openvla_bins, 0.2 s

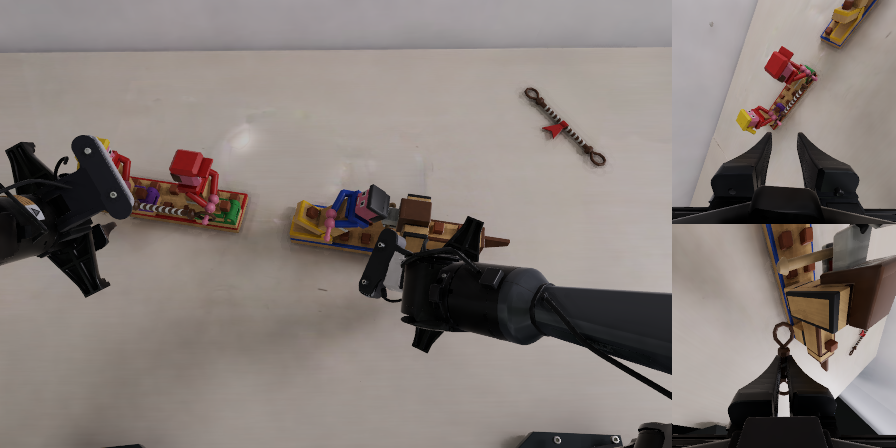R 151 75 663, 29 7 95, 39 -92 -5, 7. L -275 -13 585, 5 -12 99, 44 90 8, 33. Camera 698, 0 -47 -88

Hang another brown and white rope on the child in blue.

104 119 119 157 123 123 0 128 128 128 128 128 128 87
